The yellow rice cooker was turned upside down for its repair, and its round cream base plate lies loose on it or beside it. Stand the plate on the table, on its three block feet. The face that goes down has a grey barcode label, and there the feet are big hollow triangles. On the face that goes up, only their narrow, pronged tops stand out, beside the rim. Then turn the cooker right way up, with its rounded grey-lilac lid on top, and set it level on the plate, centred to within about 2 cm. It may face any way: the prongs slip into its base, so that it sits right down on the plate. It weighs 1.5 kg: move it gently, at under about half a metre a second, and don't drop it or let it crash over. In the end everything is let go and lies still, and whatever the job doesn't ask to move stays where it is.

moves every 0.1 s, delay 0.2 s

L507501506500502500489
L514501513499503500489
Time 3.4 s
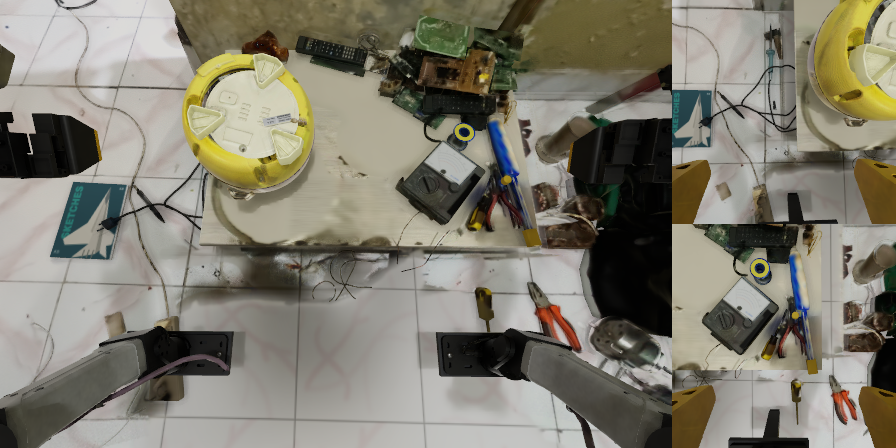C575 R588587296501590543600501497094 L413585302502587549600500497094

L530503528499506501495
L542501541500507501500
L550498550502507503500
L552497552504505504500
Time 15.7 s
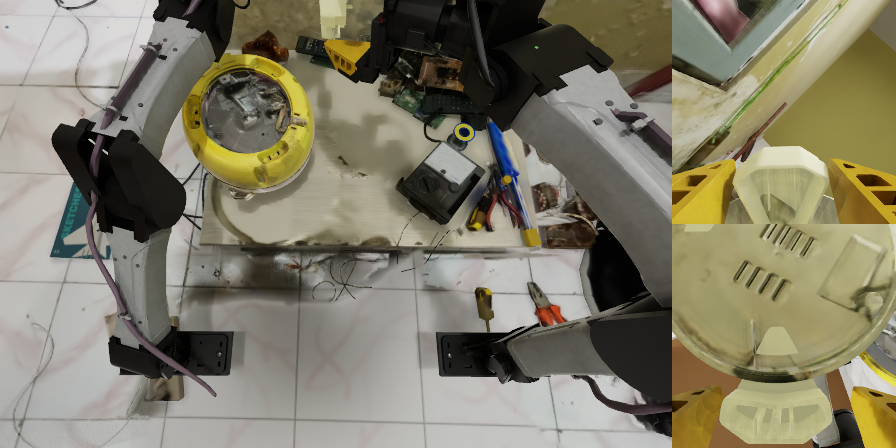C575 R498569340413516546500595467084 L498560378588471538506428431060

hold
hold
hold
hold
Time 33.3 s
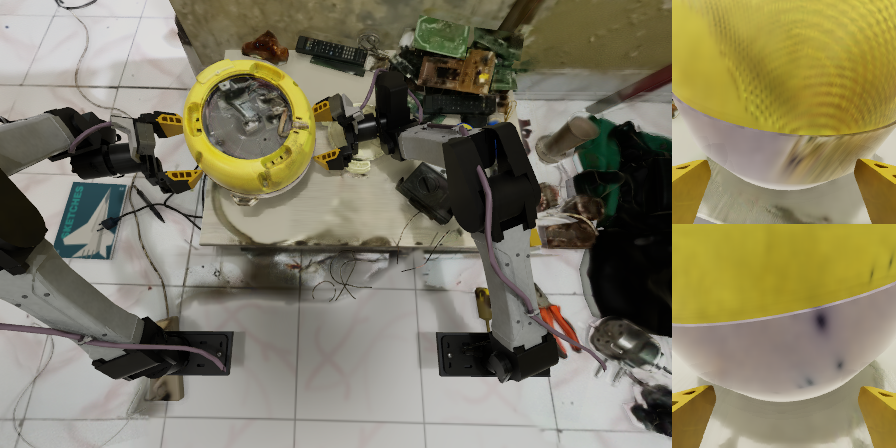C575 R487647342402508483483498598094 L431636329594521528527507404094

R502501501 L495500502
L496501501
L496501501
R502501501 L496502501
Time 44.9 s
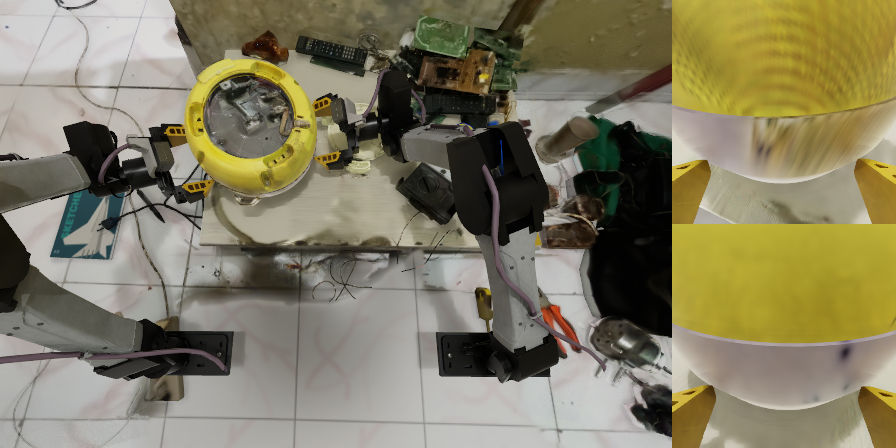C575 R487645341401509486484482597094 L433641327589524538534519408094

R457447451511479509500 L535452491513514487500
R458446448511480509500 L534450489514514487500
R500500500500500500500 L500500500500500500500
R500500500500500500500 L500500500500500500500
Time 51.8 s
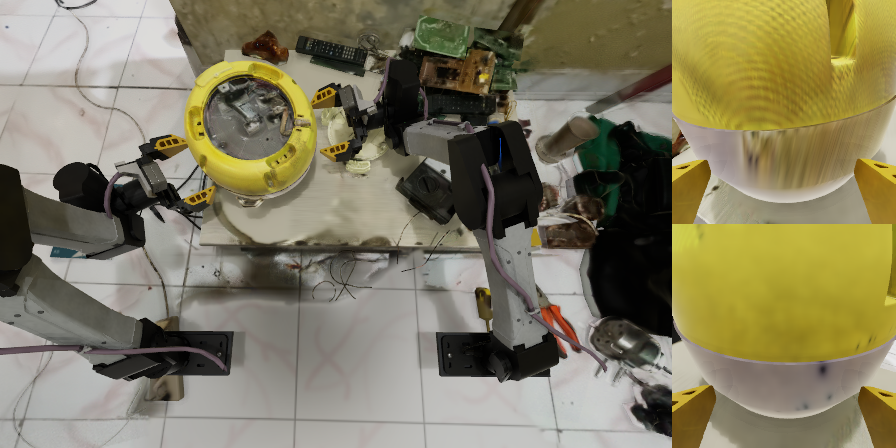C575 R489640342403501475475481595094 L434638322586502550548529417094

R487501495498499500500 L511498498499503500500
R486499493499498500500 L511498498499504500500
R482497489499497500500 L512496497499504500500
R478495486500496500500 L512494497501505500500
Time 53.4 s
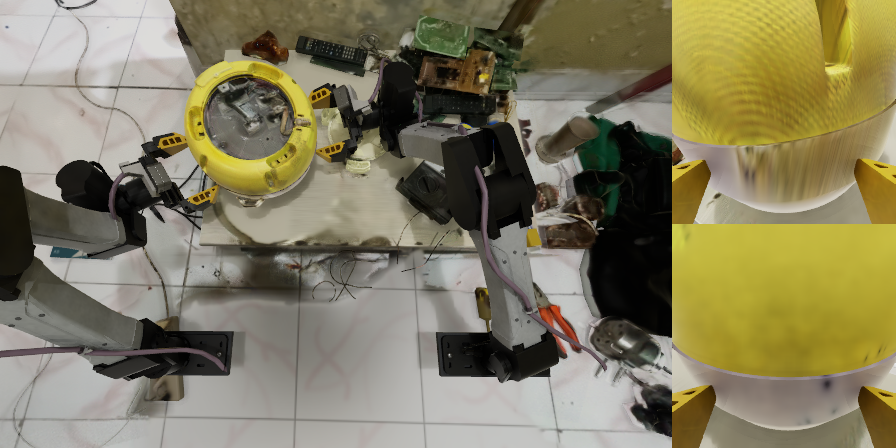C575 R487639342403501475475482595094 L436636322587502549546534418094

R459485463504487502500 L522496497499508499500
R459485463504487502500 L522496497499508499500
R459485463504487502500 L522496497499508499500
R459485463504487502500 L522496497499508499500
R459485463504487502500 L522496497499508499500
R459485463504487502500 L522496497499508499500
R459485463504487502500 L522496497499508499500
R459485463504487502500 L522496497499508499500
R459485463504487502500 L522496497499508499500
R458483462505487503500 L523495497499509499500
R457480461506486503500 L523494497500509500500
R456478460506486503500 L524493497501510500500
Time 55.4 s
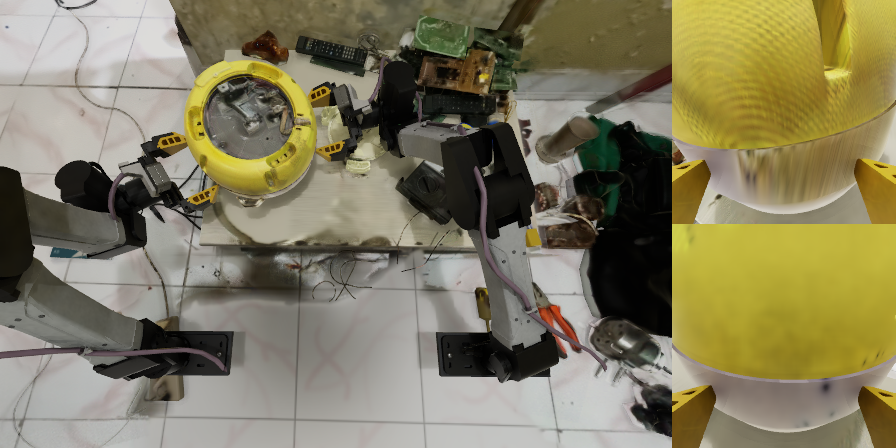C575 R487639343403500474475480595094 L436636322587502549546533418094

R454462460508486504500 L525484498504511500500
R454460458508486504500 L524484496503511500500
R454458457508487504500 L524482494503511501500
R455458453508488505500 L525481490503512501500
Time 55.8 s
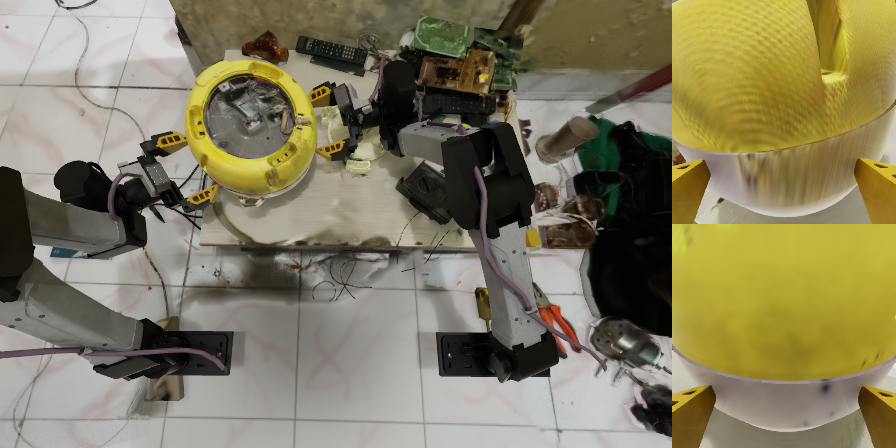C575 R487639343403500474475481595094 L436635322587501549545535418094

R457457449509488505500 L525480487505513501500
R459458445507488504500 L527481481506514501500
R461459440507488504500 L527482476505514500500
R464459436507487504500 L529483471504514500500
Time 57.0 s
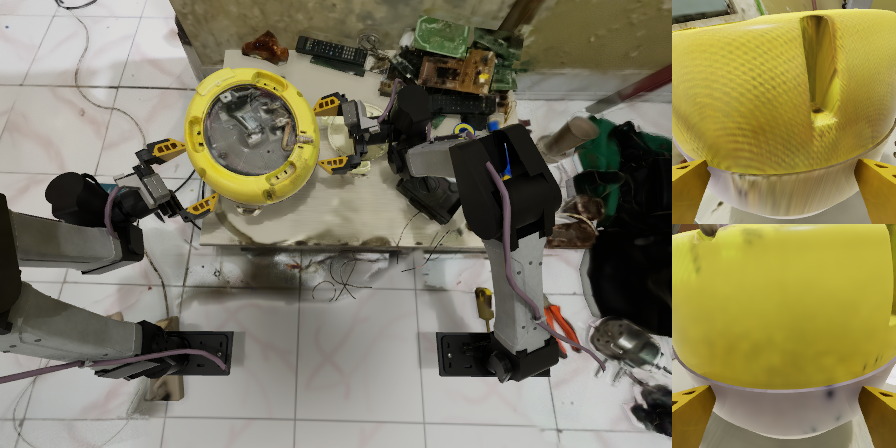C575 R490635334401497485486476596094 L438631316586501551547539420094

R470474448505480501500 L530497476498519498500
R469474448505480501500 L530497476498519498500
R469474448505480501500 L530497477498519498500
R469473448505480501500 L530497477498519498500
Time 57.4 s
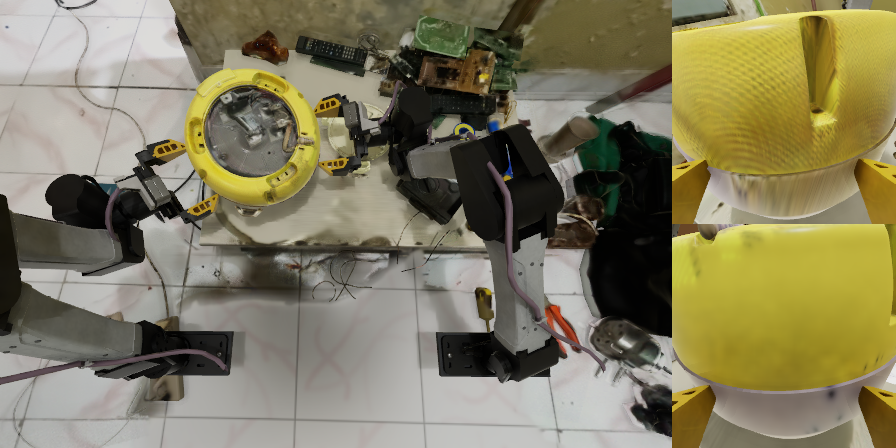C575 R490635333401498485486476596094 L438631315586501551547539421094

R469474448505480501500 L530497476498519498500
R469473448505480501500 L530497477498519498500
R469474448505480501500 L530497476498519498500
R469475450504481501500 L529497478497518498500
R469476452503481501500 L529497480497517498500
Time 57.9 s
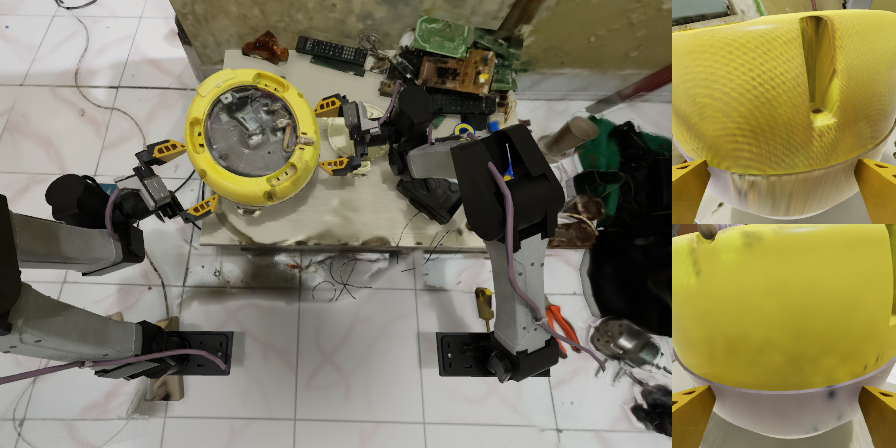C575 R490635333401498485486476596094 L438631315586501551547539421094

R469479456501482500500 L527497484496516497500
R469481460499483499500 L526497487495515497500
R469483464498484498500 L524498490494514496500
R468484467498484499500 L522498493494514496500
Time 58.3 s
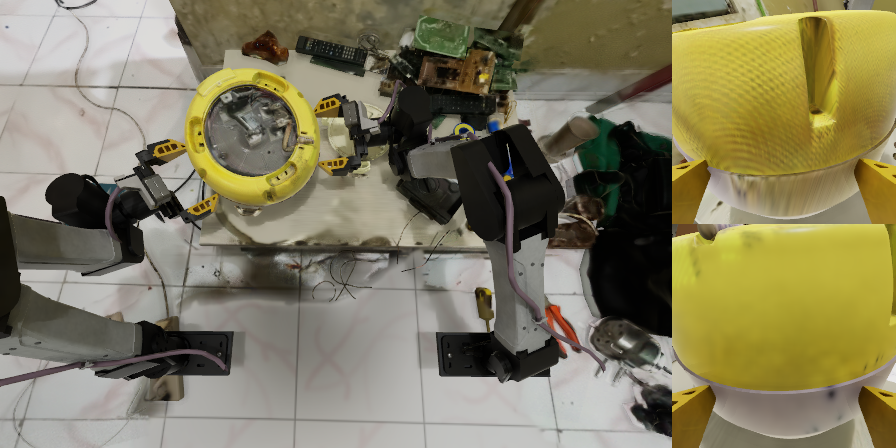C575 R490635334401498486487480597094 L438631316585502552548537420094

R469485468499484500500 L521498494494513496500
R469485469500484500500 L518500497493512496500
R468487473499484500500 L517500500492510496500
R468489475499486500500 L515501502492509496500
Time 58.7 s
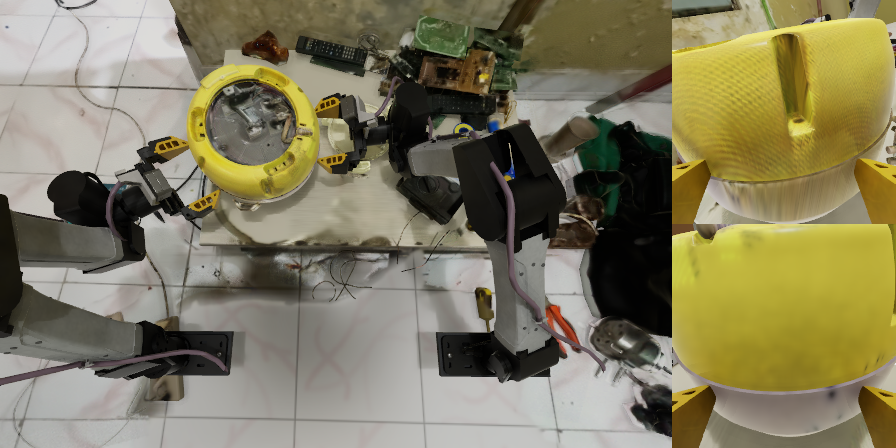C575 R490636336401500488488490599094 L439631317585502552549534420094

R468491476500487500500 L515502502492508496500
R467493477499489500500 L514502502492507496500
R470493479501491500500 L513502501493506497500
R473494482502493501500 L511502502494506497500
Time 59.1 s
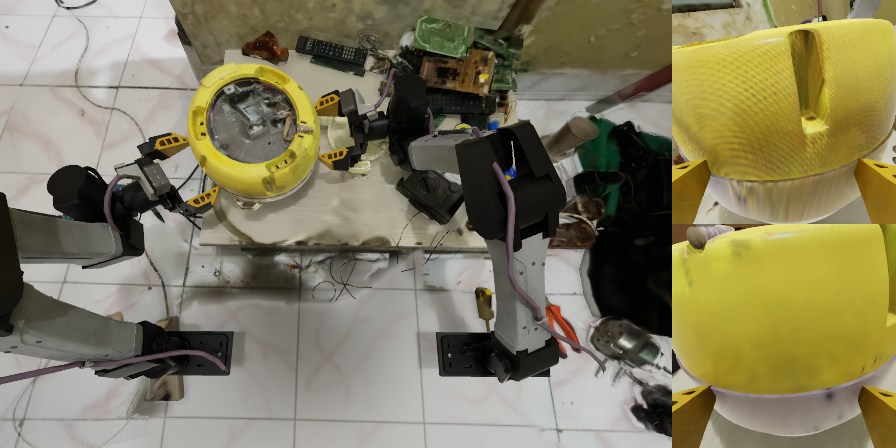C575 R490636337401501485484494599094 L439631319585502552549531419094

R477493485502495501500 L509501502495504497500
R480494489502496501500 L507502503495503497500
R483494492502498501500 L506503504494502497500
R485494495 L504503505494502498500
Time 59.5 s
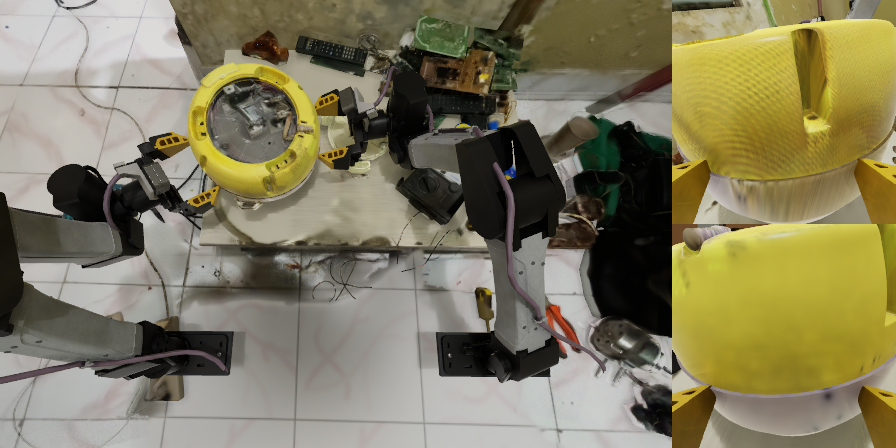C575 R490636337401501484484494599094 L438631319585502552549530418094

R488494497502499501500 L502503504494501498500
R491494498 L500501503496501498500
R493493499 L497499502
R496494500 L495499501
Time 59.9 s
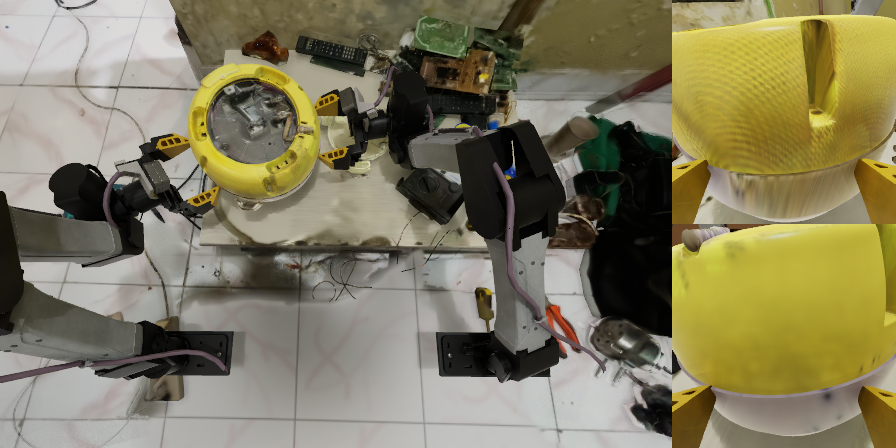C575 R490636337401501484484494598094 L438632319585503552549526417094

R498495502 L493502501498502499500
R500497504503499501500 L492504500498503499500
R500501506504499500500 L494507502499504499500
R500505506504499500500 L496510503500505499500
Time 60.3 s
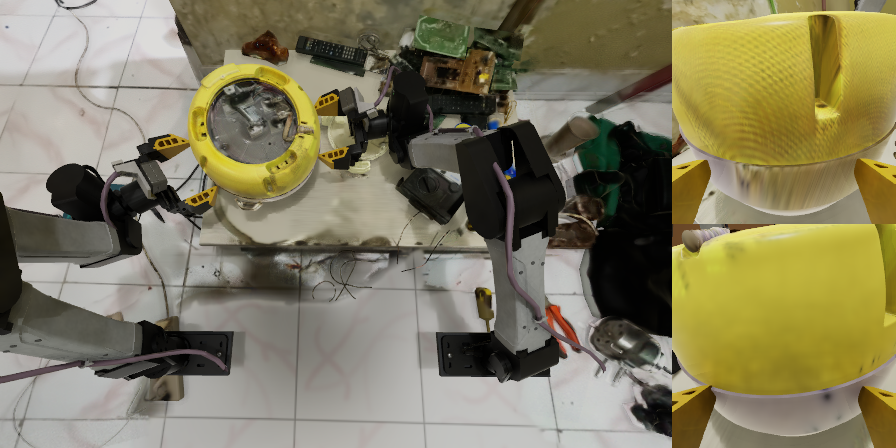C575 R490636337401501483483494598094 L436633319585504553551525417094

R499508507506498501500 L497513504499505499500
R498511508506498501500 L496514505499505499500
R498512508506499500500 L497514506500505499500
R497511508507499500500 L498516506499505498500
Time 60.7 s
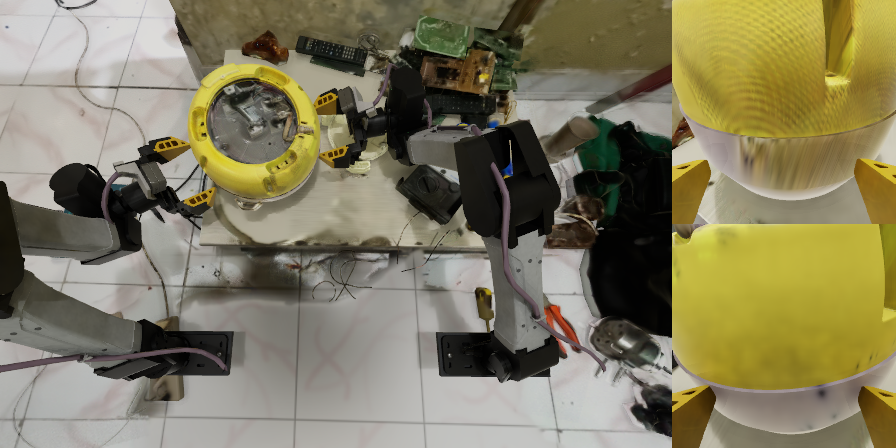C575 R490638339402502480480492598094 L434637320585504552550524417094

R496509508509498501500 L500516507499505498500
R495509508509498502500 L501516507498505498500
R494510507509499501500 L503514507498505498500
R492510506506499500500 L504513507498505498500
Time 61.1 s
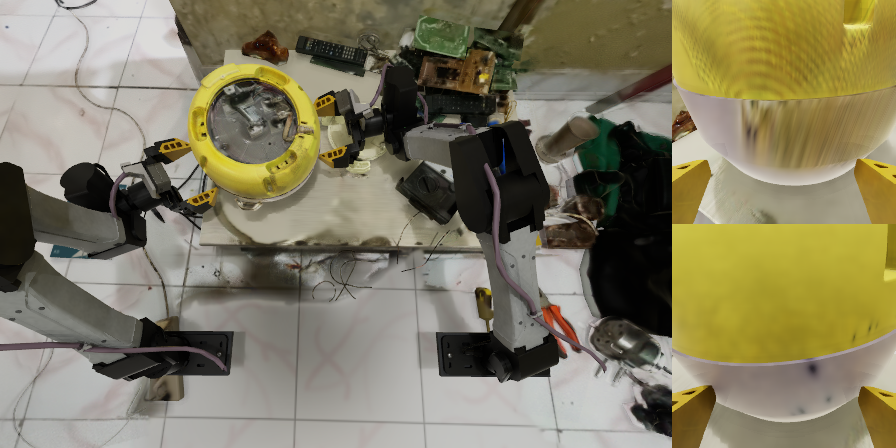C575 R489642341402503478478489597094 L433643323586504551549524416094

R493506505507500501500 L505510505498505498500
R493504505508500502500 L505508504498505498500
R494503504505500501500 L506504502498505498500
R495501503504501500500 L506502500498505498500
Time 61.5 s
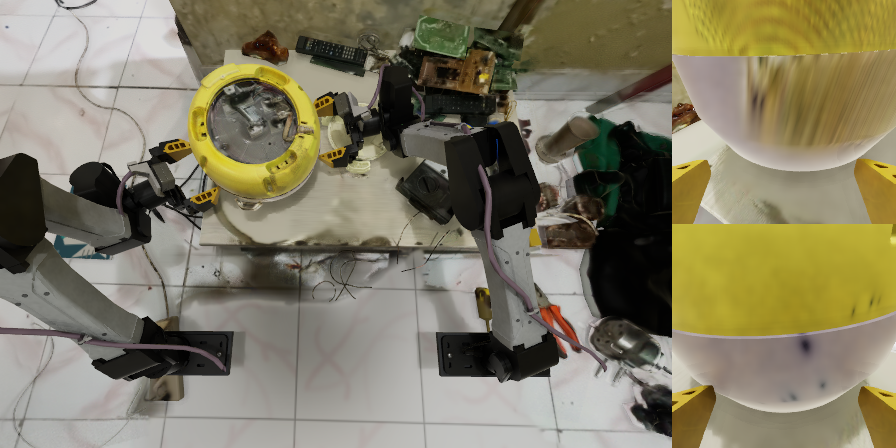C575 R489645342403504477477487596094 L432647325586504551548524416094

R495499502504501500500 L507501499498505498500
R495498502504501500500 L507501499498505498500
R495498502503501500500 L507501499498505498500
R495497503503501500500 L506500499498505498500
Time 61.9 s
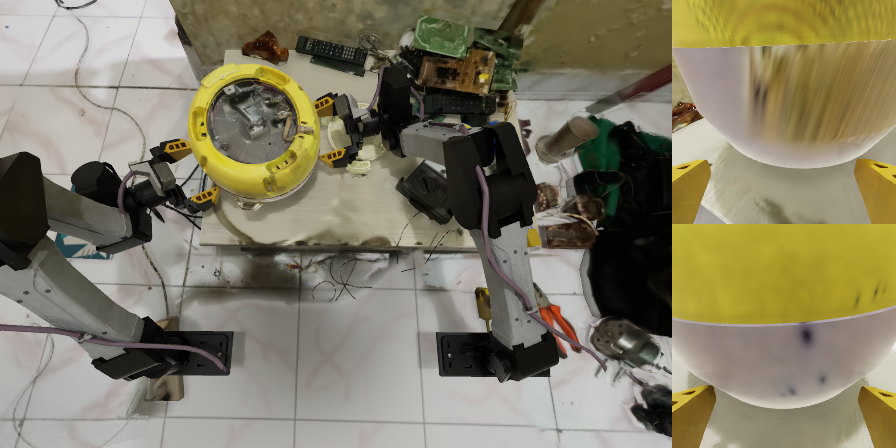C575 R489647342403504477476485596094 L432647325586504551548524416094

R495497502 L505500499498504498500
R495498501 L504500499498502498500
R496498501 L503501499
R496498501
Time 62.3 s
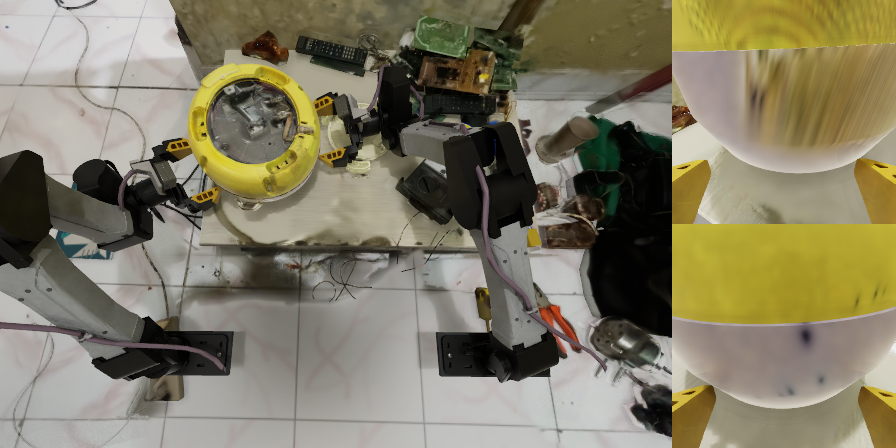C575 R488646343403504477476484596094 L434647325588503548546523414094

R496498501
R496498501
R496498501
R496498501
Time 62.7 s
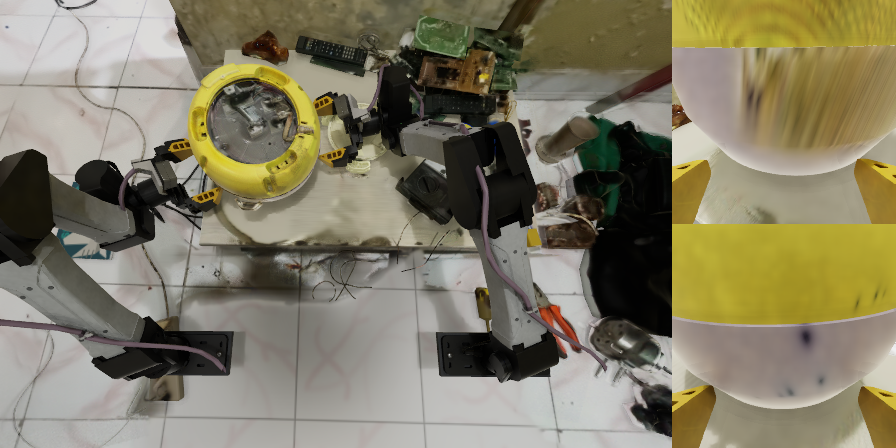C575 R488646343403504477476483596094 L434647325588503547546520413094

R496498501
R497498501
R496498501
R497498499 L501501498
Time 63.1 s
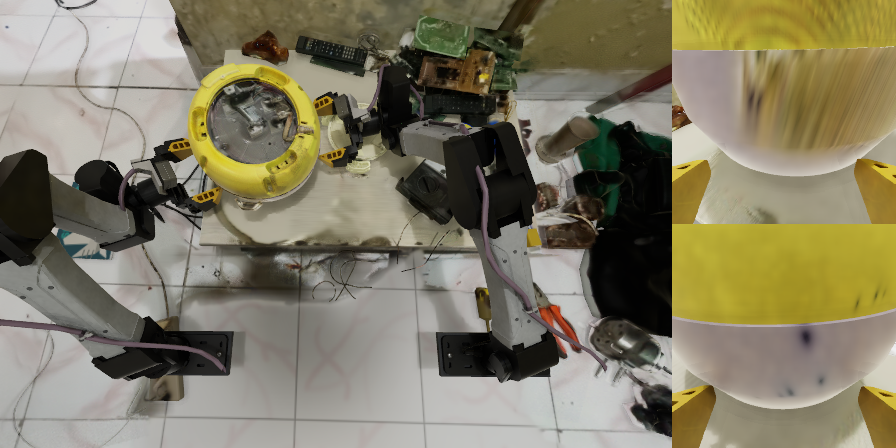C575 R488646343403504477476483596094 L434647325588503547546521414094

R496497498501502500500 L504502497499500501500
R496497496 L506502496
R495499493 L508500496
R494501492497502498500 L507497498502500502500
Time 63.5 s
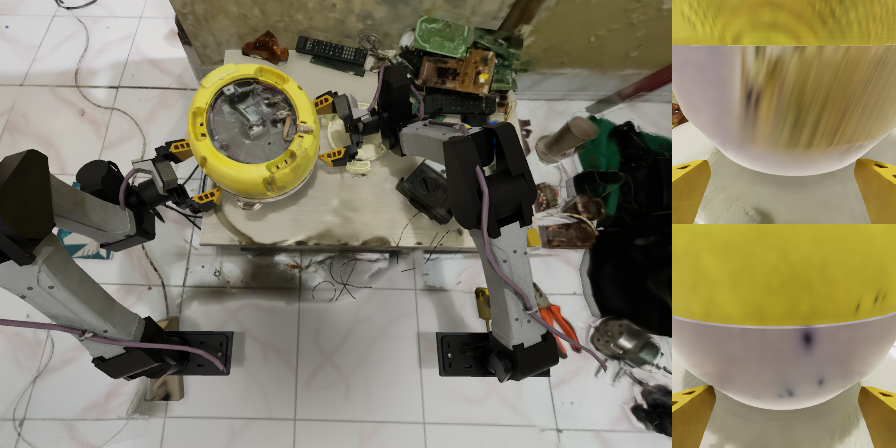C575 R488645343403504477477479595094 L435648325589503546545518412094

R491499492497502498500 L507496501
R490499490497501498500 L505496501
R489499489497500498500 L503495501503499501500
R487497486498499499500 L504494500503500501500
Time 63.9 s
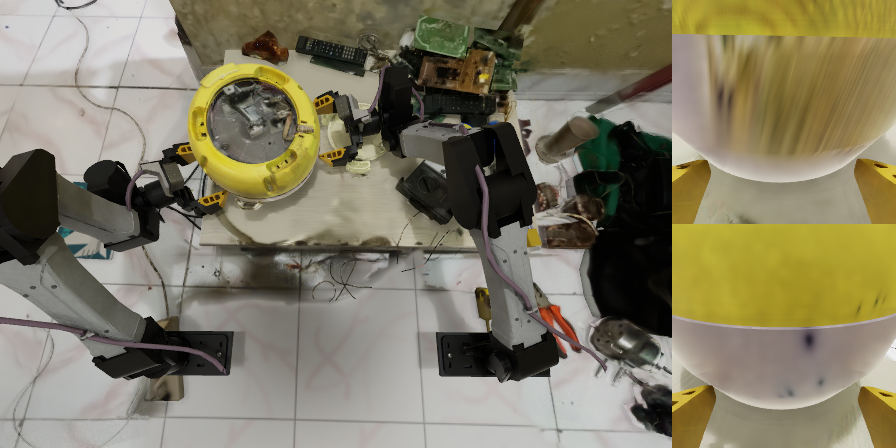C575 R489646343403504478478480595094 L438649324589504545544518412094

R484496484499498499500 L507494499502501501500
R481494481499496499500 L509494499501503500500
R478492477499495499500 L511492498502504500500
R475490475501494500500 L513491497502505501500
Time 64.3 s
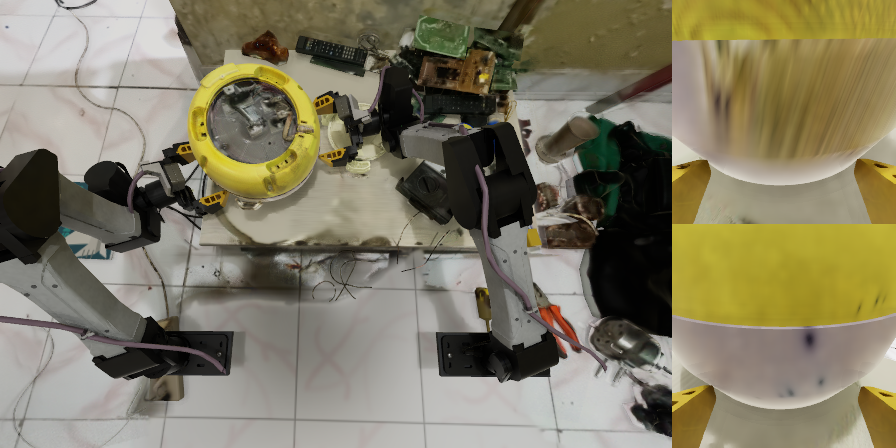C575 R488646343403504478478481596094 L437648324589504546544520413094

R473487473502493501500 L515491497503506500500
R474487473502493501500 L515489497504506501500
R472486471502492501500 L516488496505507501500
R470486469501491501500 L517489495504508501500
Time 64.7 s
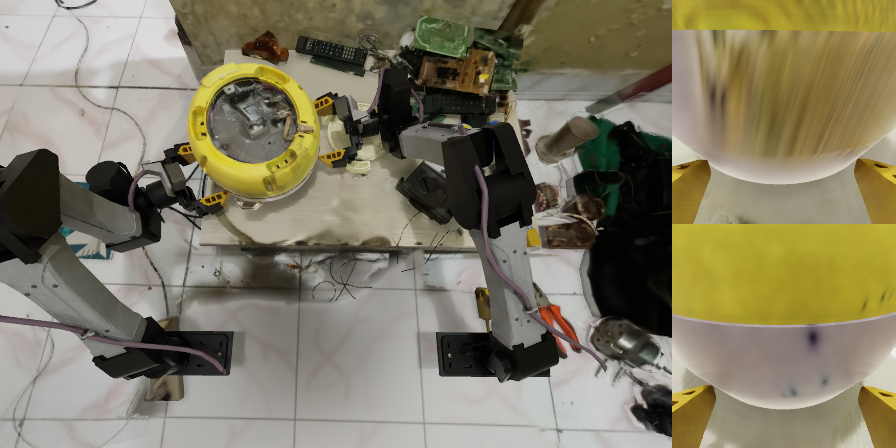C575 R488646342403504477477481595094 L438649324589504546544520413094

R470485468501490501500 L518487495505508501500
R468484466501490501500 L518485494506509501500
R467483465502489501500 L519484493507510501500
R467483465501489501500 L519484493507510501500
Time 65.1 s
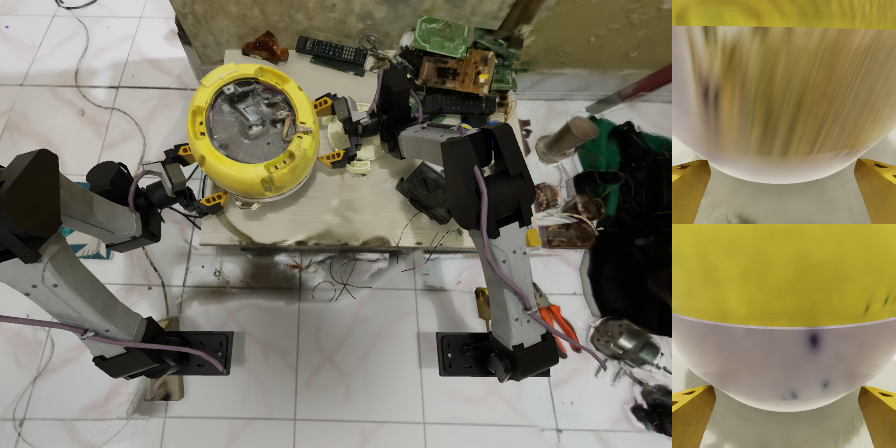C575 R488646342403504477476480595094 L438649324589504546545518412094

R468483465502489501500 L519484493507510501500
R468483466502490501500 L519484493507510501500
R469482466503490502500 L519484493507510501500
R469482467503490502500 L519484493507510501500
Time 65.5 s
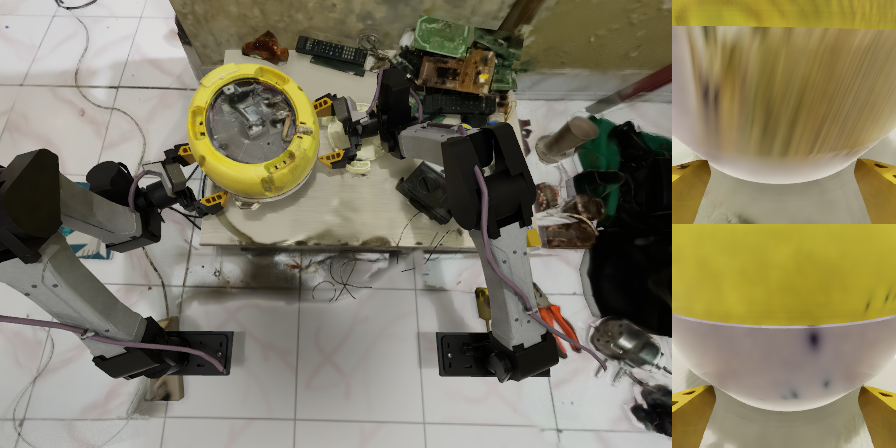C575 R488646342403504477476482595094 L438649324589504546545518412094

R469483466503489502500 L519484493507510501500
R469483466502489502500 L519484493507510501500
R469483467502489502500 L519484493507510501500
R469483467502489501500 L519484493507510501500
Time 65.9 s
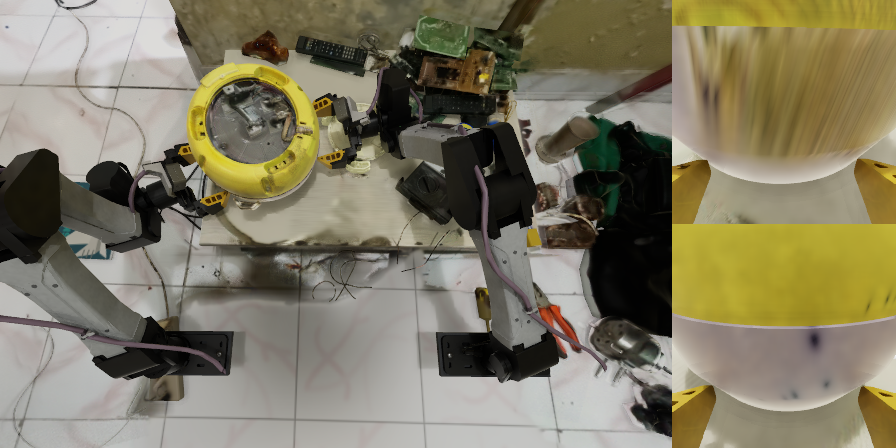C575 R488646342403504477476481595094 L438649324589504546545518412094

R469483467502490501500 L519484493507510501500
R469482467503489502500 L519484493507510501500
R469482466504489502500 L519484493507510501500
R469482467504489503500 L519484493507510501500
R469482467504489503500 L520484493507510501500
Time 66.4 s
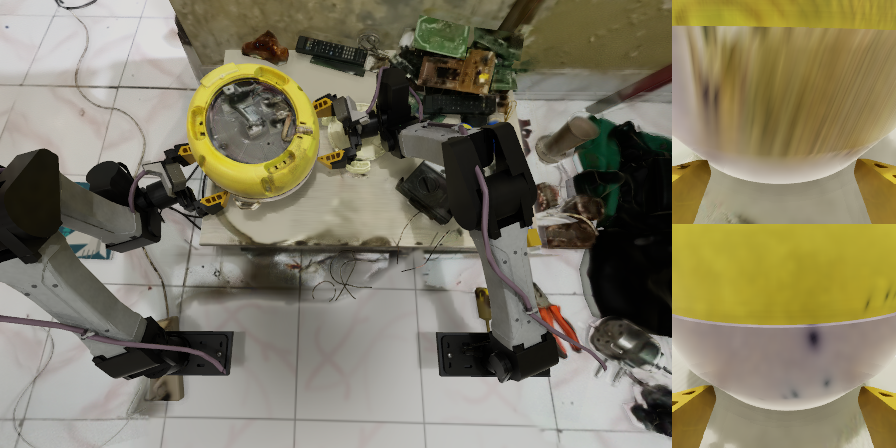C575 R488646342403505477476483596094 L438649324589504546545518412094

R469483466503489502500 L519484493507510501500
R470485466500489501500 L520484493507510501500
R469484466501489501500 L520484493507510501500
R469483466501489502500 L519484493507510501500
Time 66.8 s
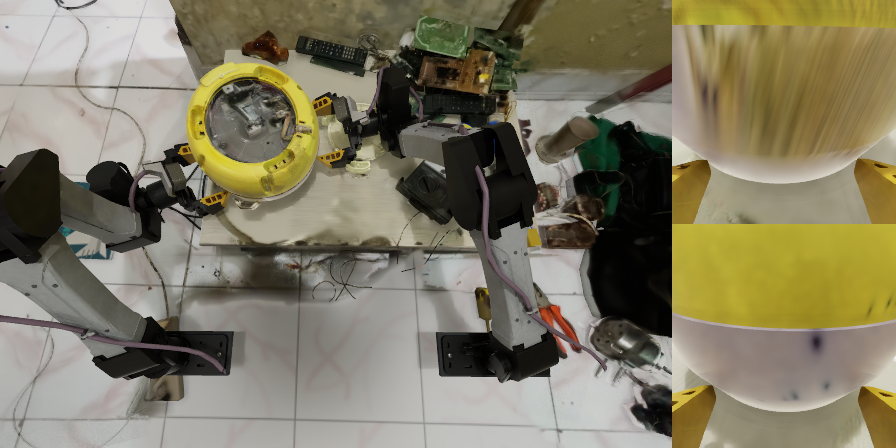C575 R488646342403505477477480595094 L438650324589505546545518412094

R469483466501489502500 L519484493507510501500
R469484466501489502500 L519484493507510501500
R470486466499489501500 L520484492507511500500
R470486466499489501500 L520483492507511500500
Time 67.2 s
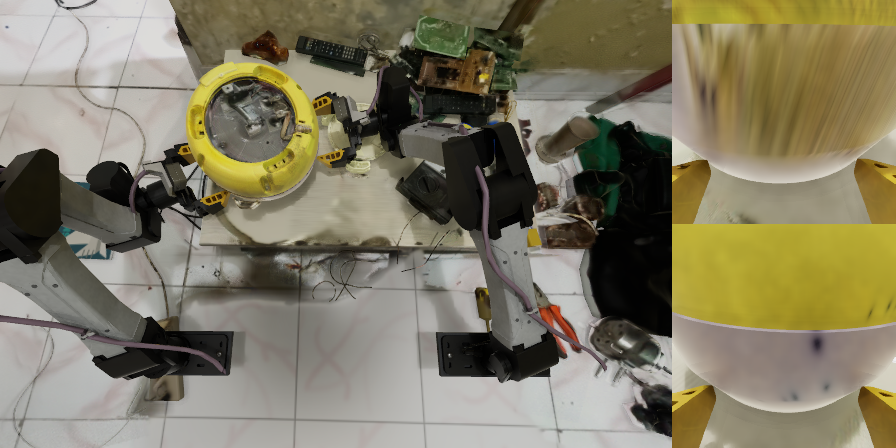C575 R488645342403504477477479595094 L437650325588505547545518413094

R470486465500489501500 L520485491506511500500
R470486464500489501500 L521486491505511500500
R470486464500489501500 L520486491505511500500
R468483462501487502500 L522486490506512500500
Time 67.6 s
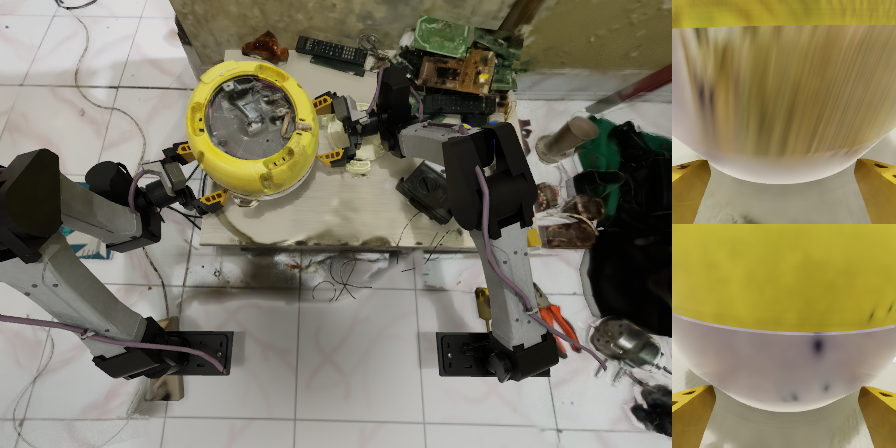C575 R488646342403505478477479595094 L437649325588504547546519413094

R465481459501486502500 L524484489506513501500
R464478457502485503500 L525484489506514501500
R462476455503484503500 L526481488509515501500
R462474455503484503500 L526477489511515501500
R462471454504483504500 L527476489512516501500
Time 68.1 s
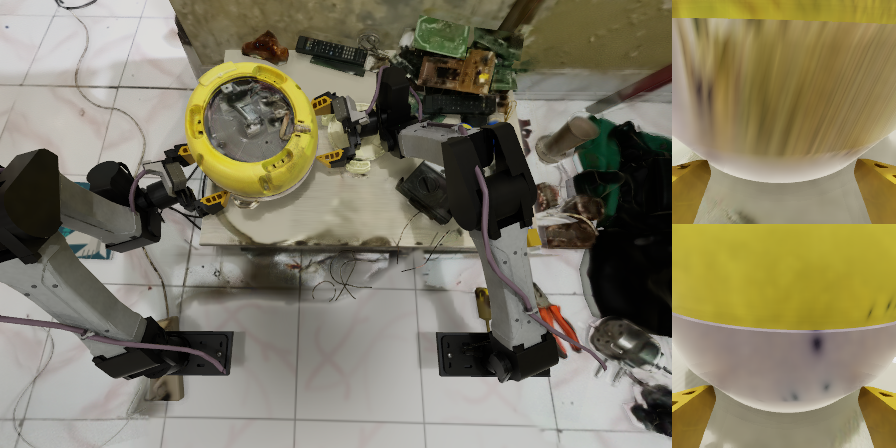C575 R487645342403505477477479595094 L437650325588505547546516413094

R462468454504483504500 L527476489511516501500
R462466453504482505500 L526476489511516501500
R461465454504482505500 L526476489511516501500
R460465454502482504500 L525475490511516501500
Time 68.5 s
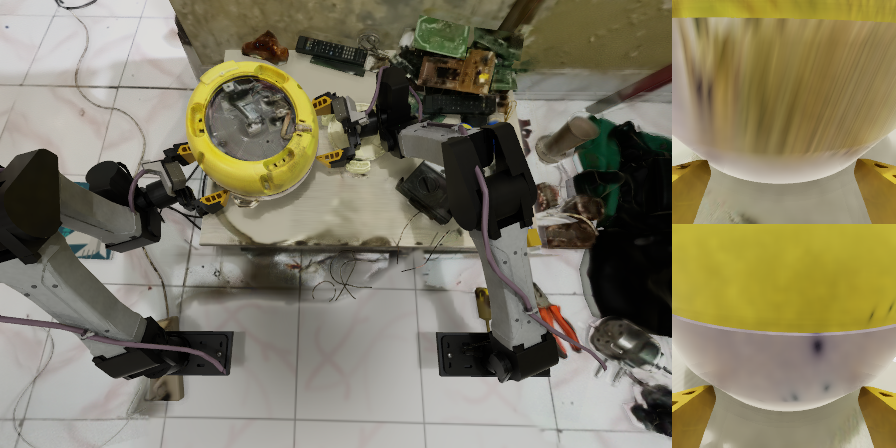C575 R487646342403505478478478595094 L437649325588505547546517413094

R459466455500482503500 L525474490511516501500
R458465456501482503500 L524473490512516501500
R461464453502482504500 L526471487513516502500
R463462450503483504500 L527470483513516502500
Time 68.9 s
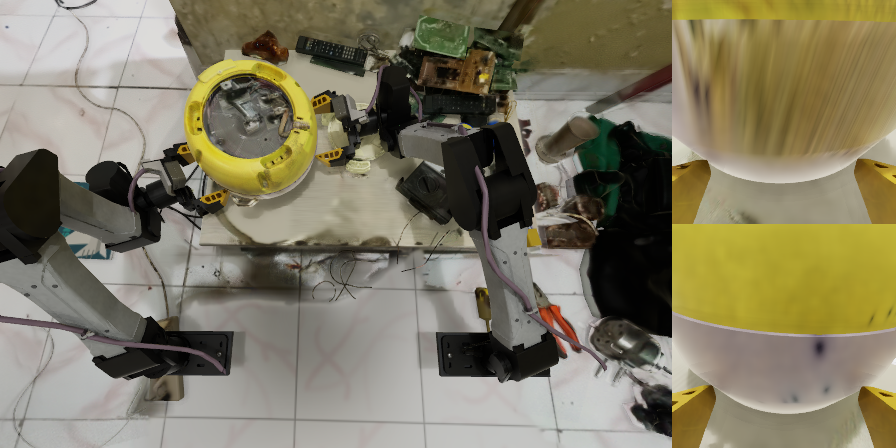C575 R487645342403504478478479595094 L437649325588505548547515413094

R469463445503483504500 L531469477514517502500
R474466440501484502500 L534468472514518502500
R479464437501485502500 L537468468513519502500
R482460436501485503500 L539469467512520502500
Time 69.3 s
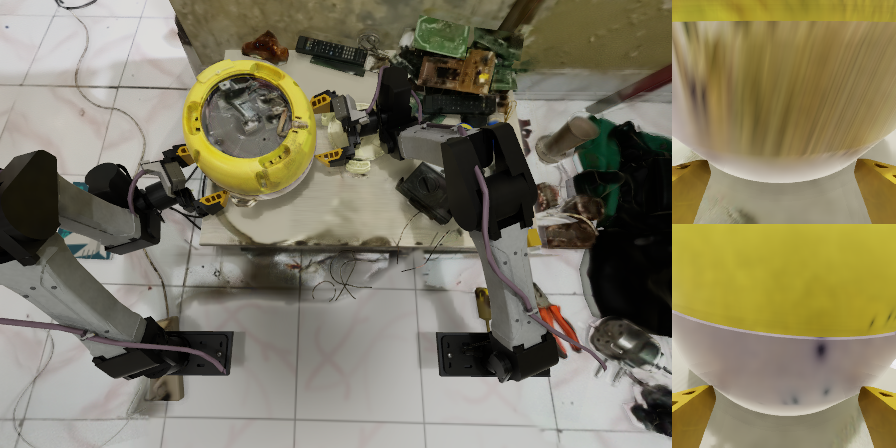C575 R487644341402504479478479595094 L437649323587505549548516413094

R485461436502484503500 L540471467512520502500
R487462438502484503500 L540472467513521502500
R488461438504484504500 L540473466514521501500
R489461438506483505500 L540473465515521501500
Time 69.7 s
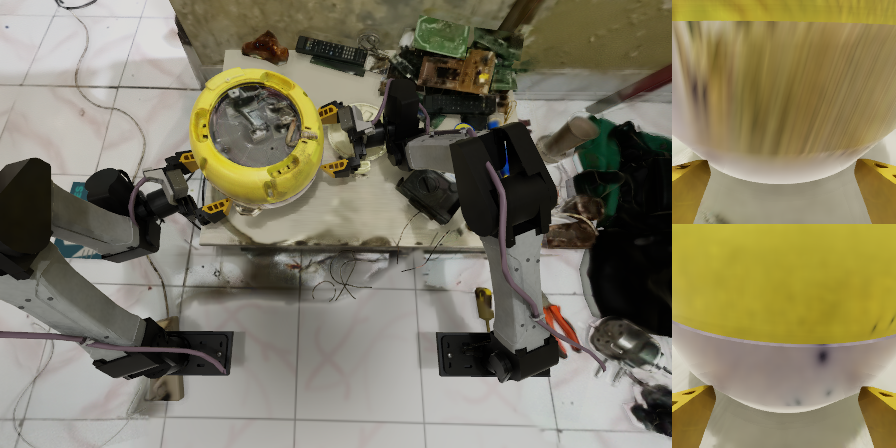C575 R491644334402506482482484597094 L441648318588508547546514412094

R487461441506483506500 L538473466513521500500
R486460444506483506500 L536474467511521499500
R483461448506482506500 L533473471512521499500
R481461450505482505500 L532474472511522498500
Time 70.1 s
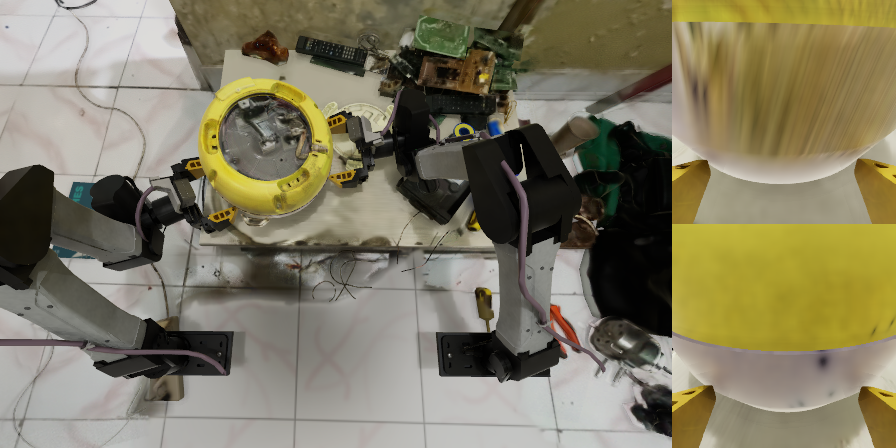C575 R495644329401506485484484597094 L444647314588509547545516412094

R479462453505481506500 L530473475512521498500
R479462455506481506500 L529473476512521498500
R478462456505481506500 L529473477512521498500
R478462456506481506500 L529474477512521499500
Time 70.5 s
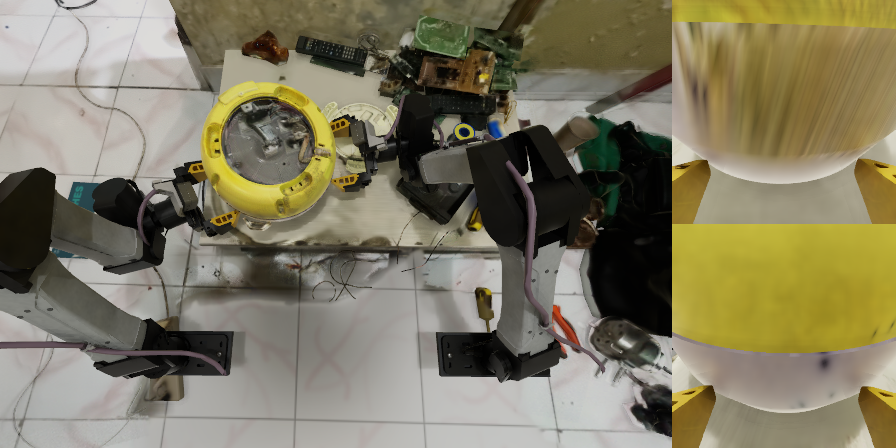C575 R496644328401506485484484598094 L445647312588509546545515412094

R478462456506481506500 L528473478512521499500
R478463456506481506500 L528473478514521498500
R477463456506481506500 L528472478514522498500
R477463456506481506500 L528475477512522497500
